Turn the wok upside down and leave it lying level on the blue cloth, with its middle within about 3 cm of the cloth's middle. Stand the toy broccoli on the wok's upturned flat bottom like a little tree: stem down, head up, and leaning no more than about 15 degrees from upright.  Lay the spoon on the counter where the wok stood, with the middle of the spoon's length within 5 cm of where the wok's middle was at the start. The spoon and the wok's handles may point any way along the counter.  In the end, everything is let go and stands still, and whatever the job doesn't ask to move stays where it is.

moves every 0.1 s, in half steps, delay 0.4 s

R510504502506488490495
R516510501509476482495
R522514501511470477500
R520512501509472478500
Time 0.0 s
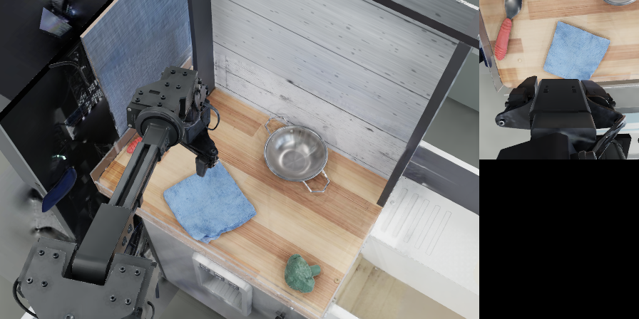C563 R482690341496600498420498560052

R520510503507472478493
R518512505507470480493
R520514503505470480495
R524512501505472480500
R524512501505472480500
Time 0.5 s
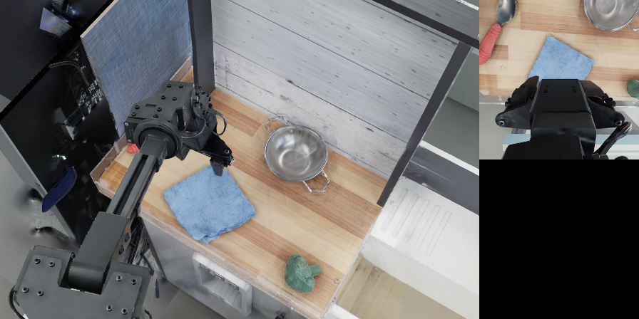C563 R489692341512599505410509543046

R524512501503470480500
R524512501501470480493
R522514501501470482493
R522518501499470482495
R526522501497472482500
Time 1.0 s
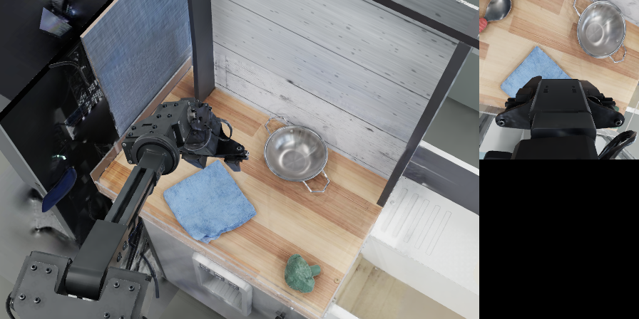C563 R494695342528595515405525518040

R530520499495472482500
R528518499495472482500
R528520499495472484492
R530522499495470484492
R530522499495470484495
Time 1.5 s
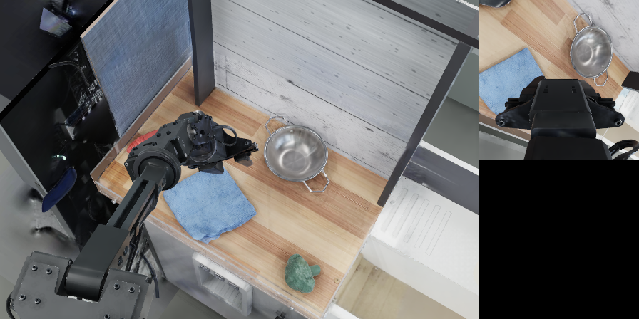C563 R499698343538589526410542489033

R530524497493472486500
R530526499493472486500
R530528499493474486500
R520524495494484494500
R514524497494492498500
